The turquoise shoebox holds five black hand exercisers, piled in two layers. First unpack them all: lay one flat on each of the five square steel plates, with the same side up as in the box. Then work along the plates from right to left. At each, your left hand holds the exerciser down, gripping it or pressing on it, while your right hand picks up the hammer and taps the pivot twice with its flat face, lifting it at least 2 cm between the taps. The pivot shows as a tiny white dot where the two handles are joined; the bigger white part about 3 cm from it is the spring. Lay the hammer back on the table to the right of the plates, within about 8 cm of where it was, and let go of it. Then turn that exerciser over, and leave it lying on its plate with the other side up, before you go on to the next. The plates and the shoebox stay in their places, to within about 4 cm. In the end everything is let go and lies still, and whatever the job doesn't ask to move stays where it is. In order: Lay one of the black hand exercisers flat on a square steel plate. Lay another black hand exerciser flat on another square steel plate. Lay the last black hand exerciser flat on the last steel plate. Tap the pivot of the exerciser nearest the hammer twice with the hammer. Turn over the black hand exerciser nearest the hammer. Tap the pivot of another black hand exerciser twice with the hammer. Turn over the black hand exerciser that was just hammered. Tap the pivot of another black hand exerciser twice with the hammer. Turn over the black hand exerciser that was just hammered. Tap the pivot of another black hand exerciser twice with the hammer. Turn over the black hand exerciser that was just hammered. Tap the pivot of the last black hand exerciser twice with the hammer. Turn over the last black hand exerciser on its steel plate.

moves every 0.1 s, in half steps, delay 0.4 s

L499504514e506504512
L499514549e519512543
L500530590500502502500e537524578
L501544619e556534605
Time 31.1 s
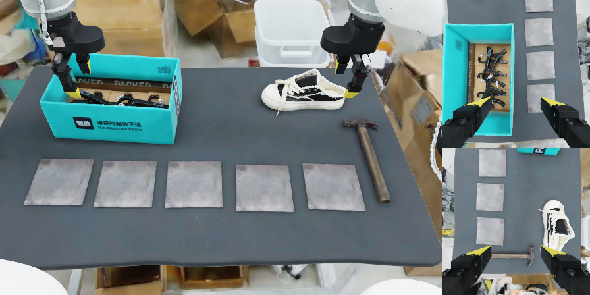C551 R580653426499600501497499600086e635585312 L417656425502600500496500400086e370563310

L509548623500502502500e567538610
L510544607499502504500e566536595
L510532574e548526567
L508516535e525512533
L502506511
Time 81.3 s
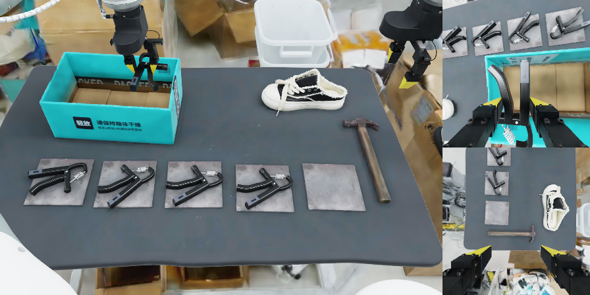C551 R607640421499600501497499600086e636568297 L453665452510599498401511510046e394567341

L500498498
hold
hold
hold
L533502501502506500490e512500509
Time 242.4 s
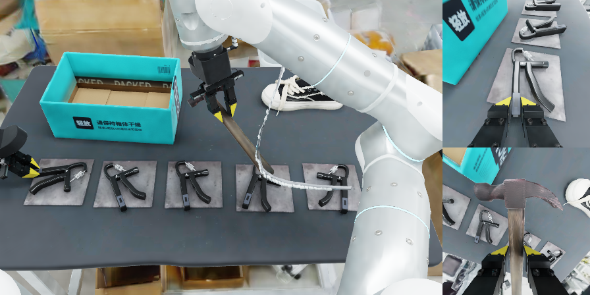C551 R512670410521596479586493551026e587621357 L381709396543590510522500402016e350600270

R753562533490546506490e586462438 L503504497
R751544531502540517490e581446434 L503504497
R713528520503536505490e562460446 L503504497
R727508513506538501490e556462445 L502504498
R678498512511526507490e540460458 L503504497
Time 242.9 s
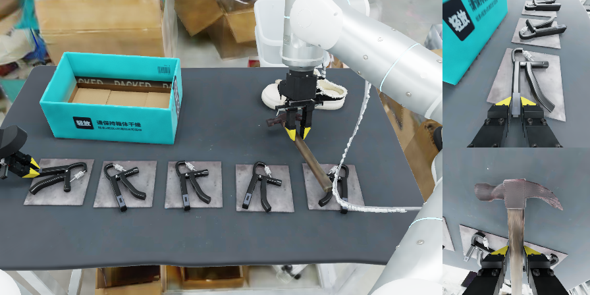C551 R559695419501590456595513527026e611614343 L381709396543590510522500402016e350600270

R663494507508524500490e533466464 L503504497
R599496496503516497490e517484479 L503504497
R521502499 L503504497
R492502500 L503504497
R496500499 L503504497
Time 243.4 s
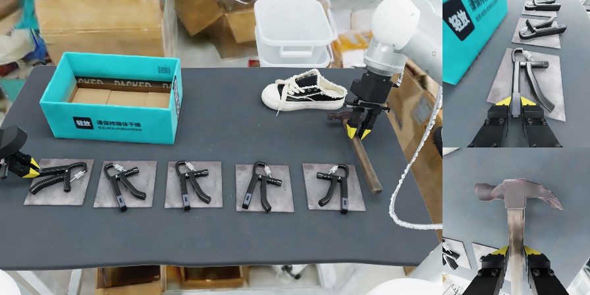C551 R605699424483591463598520505026e623604332 L381709396543590510522500402016e350600270

L503504497
L503504497
L502504498
L503504497
L503504497
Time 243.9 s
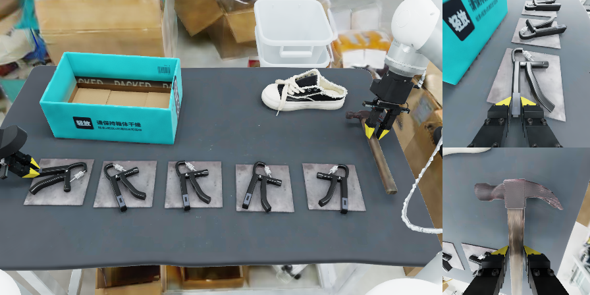C551 R613699424482592465598520501026e625603330 L381709396543590510522500402016e350600270

R502512500 L503504497
R500524498500500498490 L503504497
R500528498 L503504497
R497530497 L503504497
R498530500 L503504497
R498524500 L502504498
R498518500 L503504497
R498512502 L503504497
R498508502502500500518 L503504497
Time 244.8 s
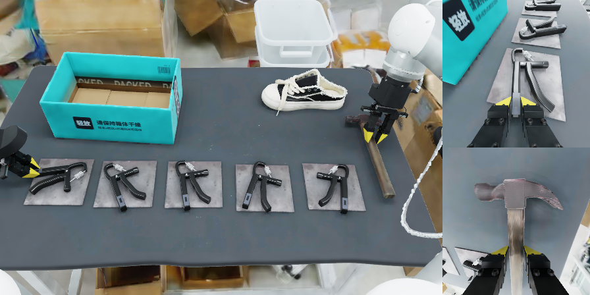C551 R613704424483592465598519500026e626604330 L381709396543590510522500402016e350600270

R498504502502500500518 L503504497
R498502500500500500515 L503504497
L503504497
R496502501 L503504497
L503504497
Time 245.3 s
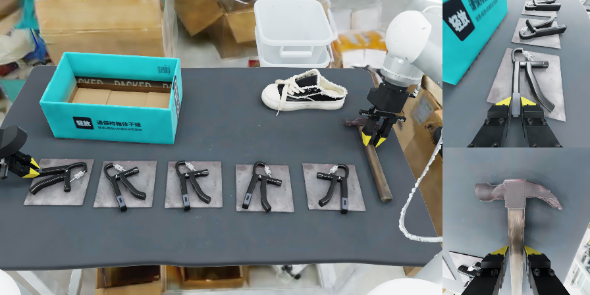C551 R613707424483592465598519500034e626606330 L381709396543590510522500402016e350600270

L503504497
R500470500 L503480497
R500440500 L503456497
R495444505508494502524 L505452495487492493490
R487468505512490503524 L505464495476484486490
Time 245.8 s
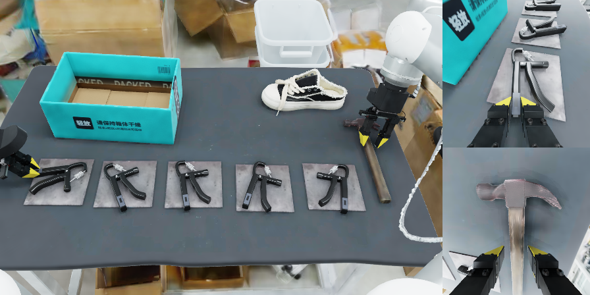C551 R613707424483592465598519500042e626606330 L381709396543590510522500402016e350600270

R481484496512488503514 L503480495473482484490
R479486495514488503500 L501482496471482483490
R479484493513486505500 L499482494471482485490
R481484492511486505500 L499484496471482485490
R481486496513488505500 L501484494471482485490
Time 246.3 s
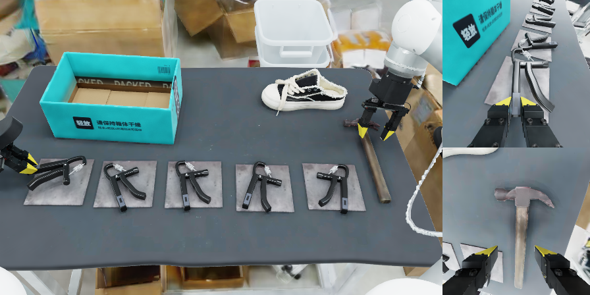C551 R612699424483593469598519504065e628602326 L383702394549587503529487405016e351595272

R479486495513488505500 L499486494471482485490
R481486492512488503500 L501484494471482483490
R481484494512488503500 L501486494471482483490
R479484495513488505500 L501486494471480485490
R481484496513488505500 L501486494471480485490
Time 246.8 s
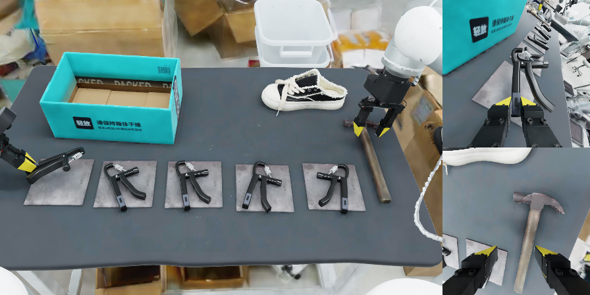C551 R608696424483596477597521516065e633602319 L384697391561579491538461416016e352595281

R481484494514488503500 L502486492471482483490
R481484496514488503500 L502488490471482483490
R479486493512486503500 L502488492471480483490
R481486494512488503500 L502486492471480483490
R479486495513488505500 L500486490471482483490
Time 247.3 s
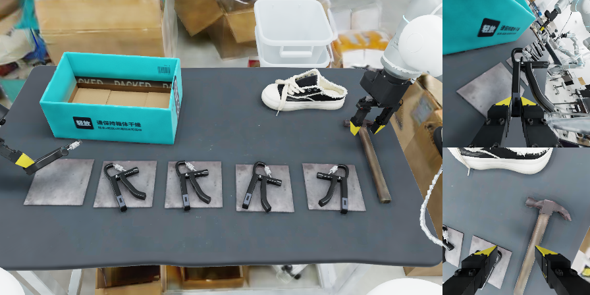C551 R603692423482597486594521528065e638604310 L387691389575564482543433440016e353598289

R481484494513488505500 L502486490471482483490
R483484494512488503500 L502486490469482483490
R481484496512488503500 L505486489469482483490
R479486495513488505500 L502486490471480483490
R481486494513488505500 L505484489471480483490
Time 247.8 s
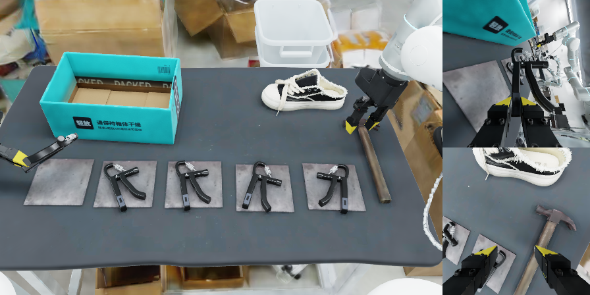C551 R598689423480598495589520540065e640607303 L388686386587546481539414468016e354605292

R483484494512488503500 L502484484471482483490
R481484496512488503500 L504484482471482481490
R481484496514488503500 L506484483471482481490
R483486494514488503500 L506486481471482481490
R483484494514488503500 L506484483471480481490
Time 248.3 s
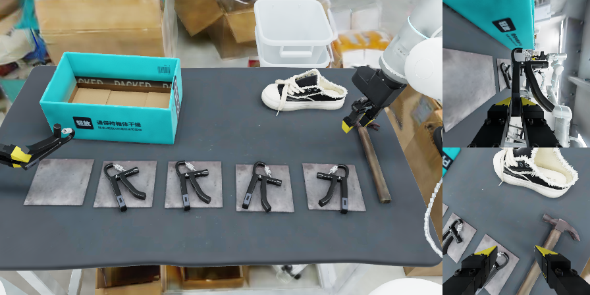C551 R594686422478597503584518551065e643610296 L390681385595528487528404499016e354611290

R481484496511488505500 L508484481471480481490
R481484496511490505500 L509482478471482481490
R482484496514490503500 L509482478471482481490
R481484494514488503500 L511482480471482481490
R481486494512488503500 L511482478471482481490
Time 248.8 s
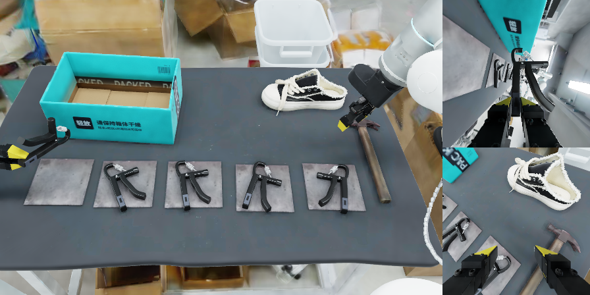C551 R590683421475596511578513561065e644614290 L391676383599511499511405528016e352616281

R489490495508494502500 L510488482484490488490
R497496497 L508494483497498495490
L503496495
L500496498
hold
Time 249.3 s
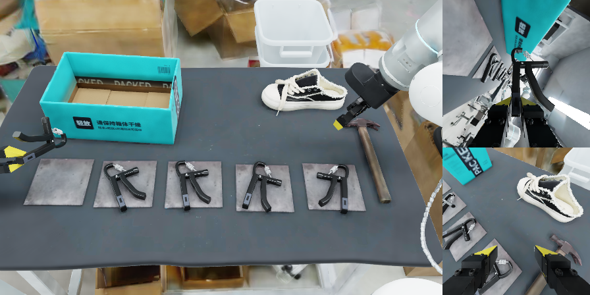C551 R586680421471594518572509569065e644617285 L392672381599499513492414551016e351617268

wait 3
R484506507502496500500e498506508
R441522523508488502500e490530524
R375542543516476504500e476558550
R298554550523462507500e461584573
R233542547532452512500e445600588
R182512534540448515500e429606596
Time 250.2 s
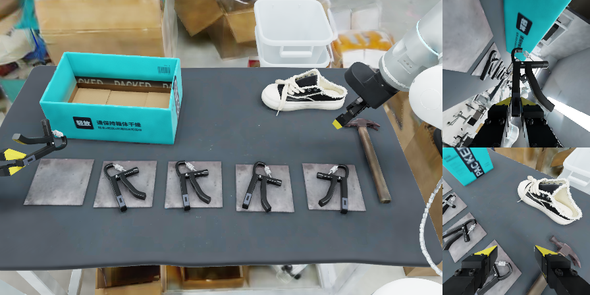C551 R585679421470593520571508570065e644618284 L393672379599497514490415552016e351616265

R287504506522466509500e451564563
R273476487526462512500e442560565
R237426491543456518500e424572573
R288448474527466515500e439550558
R297434453528468513500e440540556
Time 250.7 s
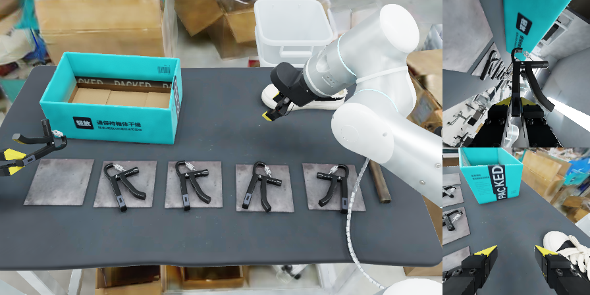C551 R533684435455583534545489588065e633640301 L393672379599497514490415552016e351616265

R303402457537468517500e433544552
R290392433535464518500e427542557
R365430444520476513500e452522538
R445476473507490506500e480508516
R485502493
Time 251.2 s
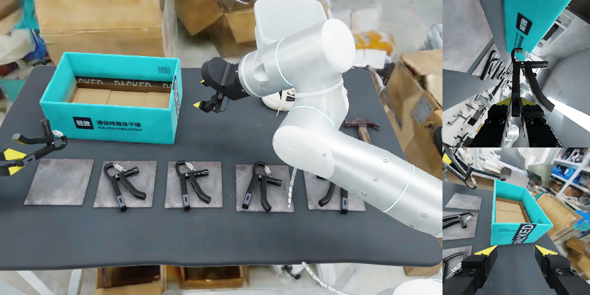C551 R484667433435564541523465591065e619653314 L393672379599497514490415552016e351616265

R497504497
R498504500
hold
hold
R489508502502498500500e493504503
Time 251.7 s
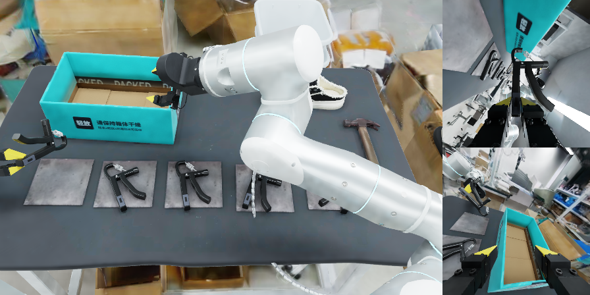C551 R461655425425553540513454588065e610659321 L393672379599497514490415552016e351616265

R461524501510494502500e476520507
R421548496520488503500e453540510
R377576474528478504500e431554513
R343594441532470503500e416560516
R323600404536466502500e407560513
R315590369538462503500e405554513
R327576351534460502500e411544510
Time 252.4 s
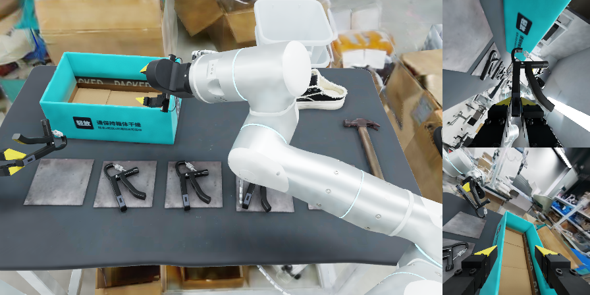C551 R451657425421545542510443581065e604664322 L393672379599497514490415552016e351616265

R363562362528466502500e428532508
R414540402516478502500e454518506
R463532457504490499500e481506504
R490514490
hold
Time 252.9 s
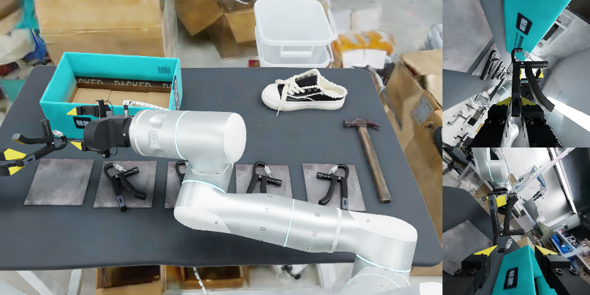C551 R411669400408527529493418556065e584676325 L393672379599497514490415552016e351616265

hold
hold
R489498504
R476496505502498500500
R481498504
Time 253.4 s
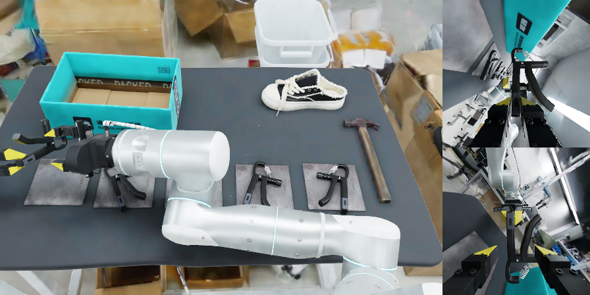C551 R403674391406526524490415552065e579678325 L393672379599497514490415552016e351616265

R481506504e476518488
R476510507e468526480
R477508503
R487510503
R493512505
R495506503500500498460e491512488
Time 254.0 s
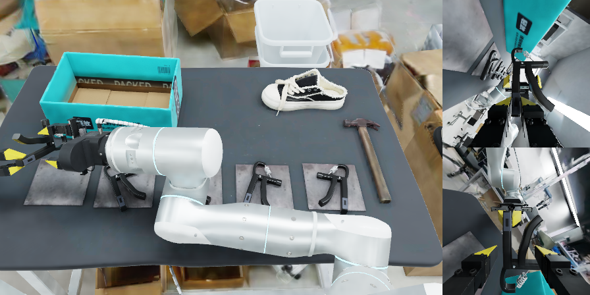C551 R399673392406525523489414550065e574679326 L393672379599497514490415552016e351616265

R498504500500500498460e493510486
R502496498498500502460
R502498498498500502460
R502498498500500500460
R502498498500500500460
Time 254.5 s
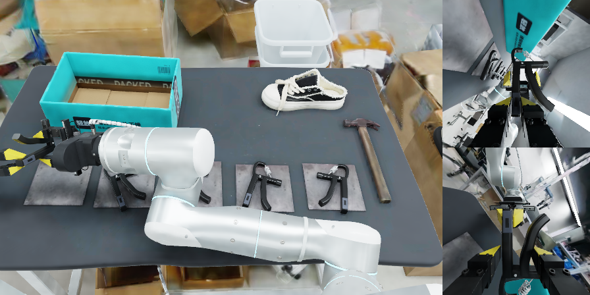C551 R395675393406526523488414550050e570682324 L393672379599497514490415552016e351616265

L500500502500500500518
L500500502500500500518
L500500502500500500515
hold
hold
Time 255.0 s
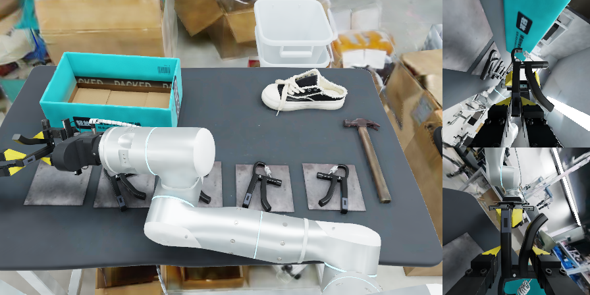C551 R396674393406526523489415551047e570682323 L393672379599497514490415552016e351616265

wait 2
R509498498499500494490 L488502497
R517498496497500487490 L476502497
R517484496498500489490 L474504498
R507490495498500481490e514474528 L472504498
R499506496495500470490e510458547 L474502496
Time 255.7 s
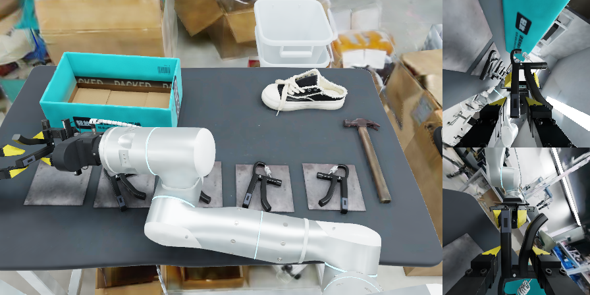C551 R396675392406527523488415551047e570682324 L393671379599497514490415552032e351617265

R495502495494498466490 L470504497503504503500
R493496496495496466490 L470504497506510508500
R491498496495496466490 L470504495511516513540
R491502496495498466490 L471502491514522518540
R490504498495498466490 L469500491514524520540
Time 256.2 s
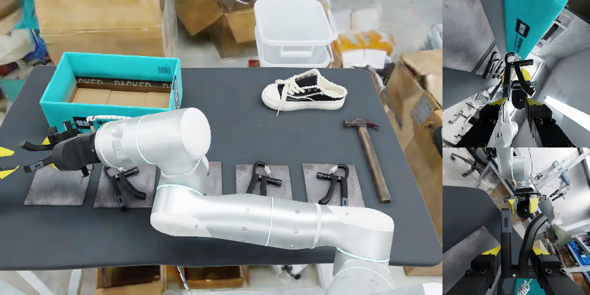C551 R400681392415547521472423557047e575675331 L387671378599497513490415551032e351617268

R490506498496498464490 L471498493514524520522
R491508502496498464490 L473500492514524520509
R491510504495498466490 L473498492514524520500
R490500508499500479490 L482498498508514512500
R490504508499500479490 L484498498508514512500
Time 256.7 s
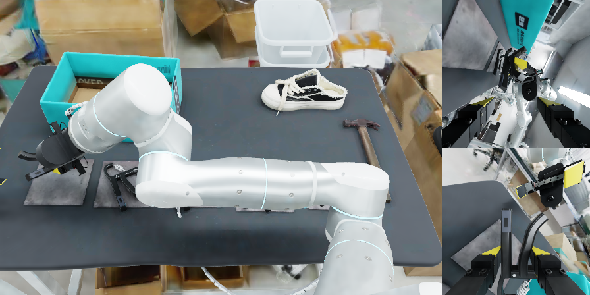C551 R400687390434574515449442563047e570659347 L381671374600507496508409541080e352615281

R497520503494500472490 L483500486511520513500
R494514507497500479490 L485494494508514512500
R492510508499500479490 L484492496509514512500
R498526502494500472490 L485496486511520513500
R497520505498498475490 L485492493508516512500
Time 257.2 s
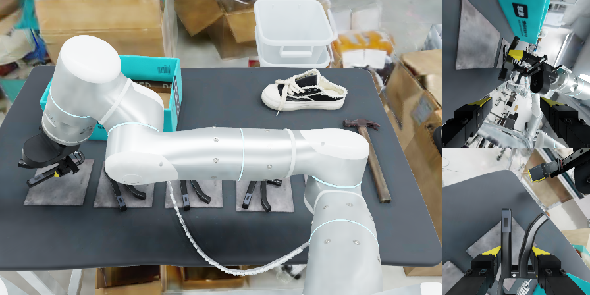C551 R399691390453587511437458565047e559648356 L376672371596519482524407529084e354610292

R495516511500500475490 L487492495508516512500
R499524506496500472490 L487494487511520513500
R500522510498500475490 L488490491509516512500
R499522514498500473490 L490490491508516512500
R502528511497500470490 L491492486510518510500
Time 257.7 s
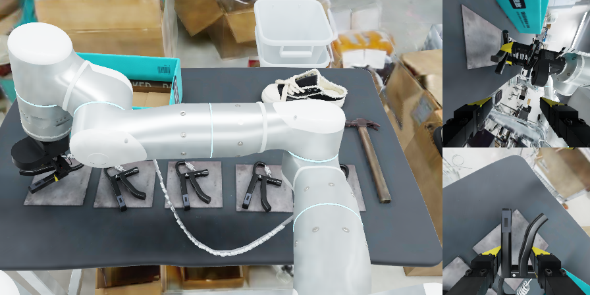C551 R399697389474596505429477566047e544632363 L372670368590533470538409514084e356600299

R503524521500500473490 L492490490510516510500
R508522528506500483490 L492488490510516510500
R510526529508500492490 L491490488510518510500
R509534512 L491488488510518510500
R509528506 L489484487511520513500
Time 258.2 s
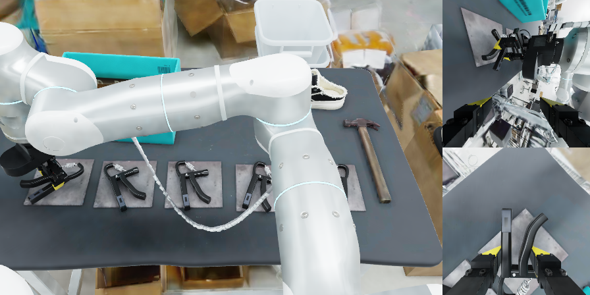C551 R397703386495600497426498567047e528611366 L368668366580545461549413499084e358590301

R505516505 L487482485513524515500
R499504504500498498521 L494484488508516510500
R499500504500498498521 L504492493502506502500
R500496508502500498517e500500500 L503502495
R501496506e506506501 L501502496
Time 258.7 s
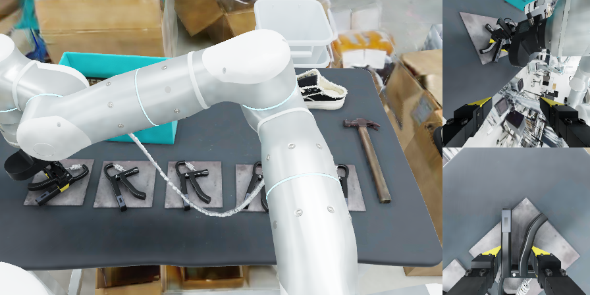C551 R399709389500600500426500567047e520600365 L364666363567558454556419481084e359579301

R500496502 L501502496
R497494503
hold
R504474501 L483478486507510506500
R502442500 L465454473513520513500
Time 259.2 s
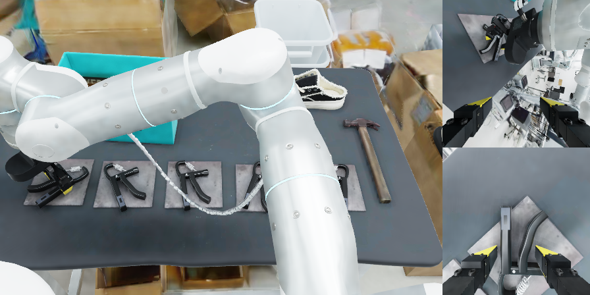C551 R399710389501600500426501567066e519599365 L364664363563561452558422477085e361574300

R490410498 L454426469516524518500
R489398495 L453418465518524519500
R489398495499500504520 L453422463516524518500
R491400496499500504520 L454420461517524516500
R492438498499500504512 L474452478510514510500
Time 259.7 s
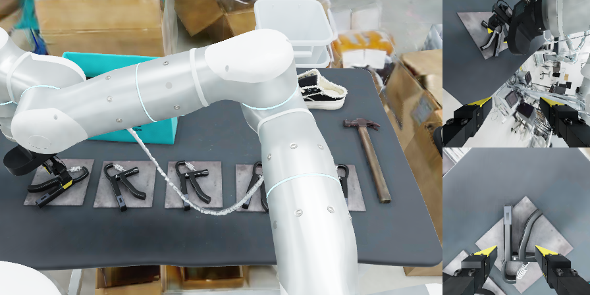C551 R400703390503600500426502567066e521600365 L359659359555567450559426467085e363566296

R492474498 L494480490503504503500
L503502497
R502504498 L504502499
hold
hold
